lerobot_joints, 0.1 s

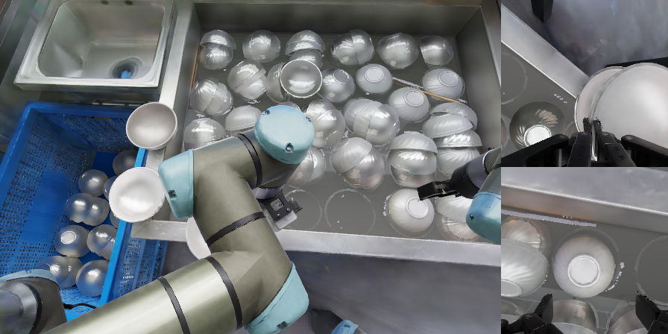R joints 55 -77 127 -140 -90 -45, 443 -479 185, 0 0 -100, -18 98 0, 87. L joints 32 -78 105 -102 -92 -95, 350 5 292, -17 22 -96, -59 76 28, 4. Camera 246 -47 901, 32 7 -94, 7 -100 -5
{"right_j1.pos": 55.0, "right_j2.pos": -77.0, "right_j3.pos": 126.7, "right_j4.pos": -140.4, "right_j5.pos": -90.4, "right_j6.pos": -44.6, "right_grip.pos": 100, "left_j1.pos": 31.8, "left_j2.pos": -77.8, "left_j3.pos": 104.8, "left_j4.pos": -101.6, "left_j5.pos": -91.7, "left_j6.pos": -95.1, "left_grip.pos": 5}

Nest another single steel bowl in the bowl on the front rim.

{"right_j1.pos": 53.7, "right_j2.pos": -68.2, "right_j3.pos": 129.1, "right_j4.pos": -151.8, "right_j5.pos": -90.2, "right_j6.pos": -45.7, "right_grip.pos": 100, "left_j1.pos": 31.8, "left_j2.pos": -77.8, "left_j3.pos": 104.8, "left_j4.pos": -101.6, "left_j5.pos": -91.7, "left_j6.pos": -95.1, "left_grip.pos": 0}
